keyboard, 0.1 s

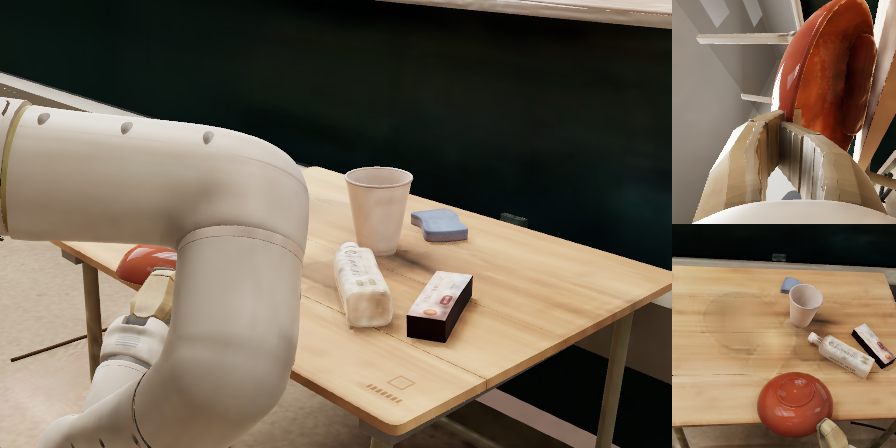R -216 449 1064, 16 -42 90, 7 91 41, 20. Camera 513, 0 34 94, 100 0 0

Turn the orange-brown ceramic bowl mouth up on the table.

> d1 r19 w8 x20
